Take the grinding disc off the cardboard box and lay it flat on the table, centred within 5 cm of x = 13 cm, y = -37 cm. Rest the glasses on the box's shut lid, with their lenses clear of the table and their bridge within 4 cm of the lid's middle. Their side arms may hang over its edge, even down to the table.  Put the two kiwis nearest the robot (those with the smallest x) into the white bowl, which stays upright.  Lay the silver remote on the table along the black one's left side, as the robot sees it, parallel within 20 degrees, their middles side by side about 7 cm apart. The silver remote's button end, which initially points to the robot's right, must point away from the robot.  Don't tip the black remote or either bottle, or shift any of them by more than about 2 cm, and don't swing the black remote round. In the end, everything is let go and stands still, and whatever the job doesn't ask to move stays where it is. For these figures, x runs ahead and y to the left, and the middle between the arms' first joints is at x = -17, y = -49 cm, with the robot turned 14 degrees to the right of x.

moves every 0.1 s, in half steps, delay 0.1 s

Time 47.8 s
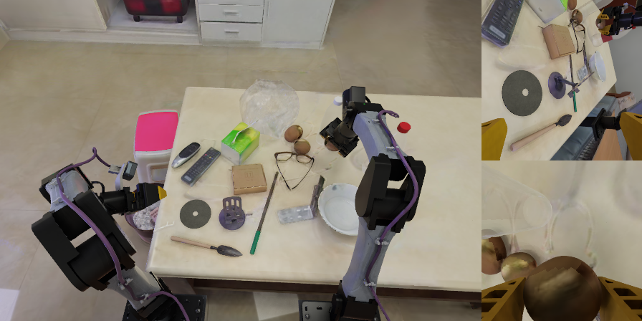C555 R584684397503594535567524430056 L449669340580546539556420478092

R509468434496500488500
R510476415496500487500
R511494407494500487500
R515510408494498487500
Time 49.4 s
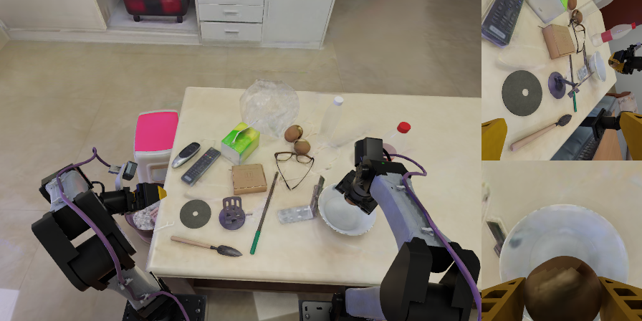C555 R590682346524593527569503428056 L449669340580546539556420478092

R519570519500498490500
R517574519499500492500
R513572518499498494500
R510566513
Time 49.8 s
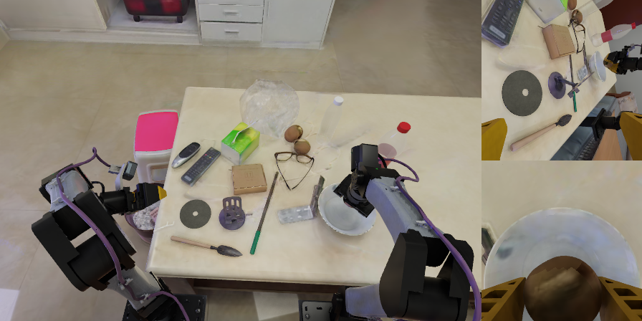C555 R591688348527592528569502428056 L449669340580546539556420478092

R510562509
R509556505
R511554502495498495500
R510550498495498497500
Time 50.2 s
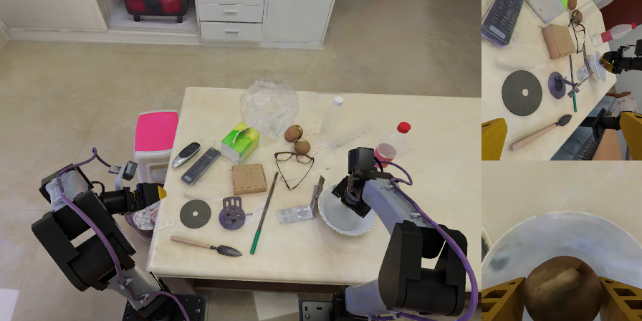C555 R591693349527592529569502428056 L449669340580546539556420478092

R509550494493498497500
R507552493493498497500
R509554492493498497500
R509554490493498497500
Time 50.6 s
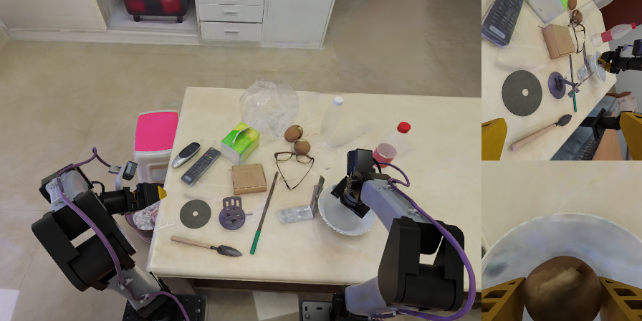C555 R592695350527591530570503428056 L449669340580546539556420478092

R509548490493498497500
R509540490493500497500
R509536490493500497500
R509536490493500497500
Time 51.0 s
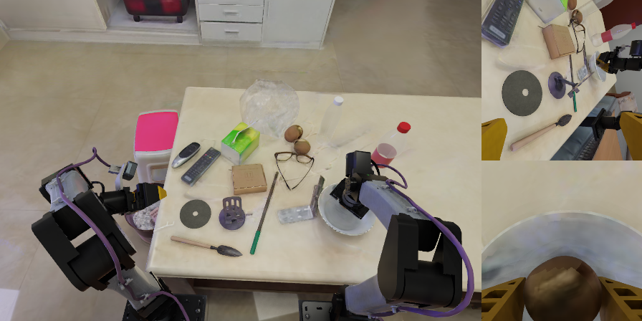C555 R592697350527591530570502428056 L449669340580546539556420478092

R508536489493500497500
R506536489493500497500
R506536489493500497500
R506536489493500497500
R506536489493500497500
R506538487491500497500
R506538487492500499500
R506538487492500499500
R506536487492498499500
R506536487492498499500
R506536487492498499500
R506536487492498499500
R506536487492498499500
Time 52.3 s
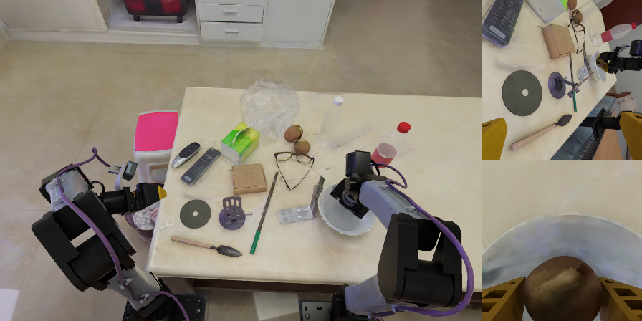C555 R592697351528591530570502428056 L449669340580546539556420478092

R504532487494500499500
R501520494
R502506500
R503500504
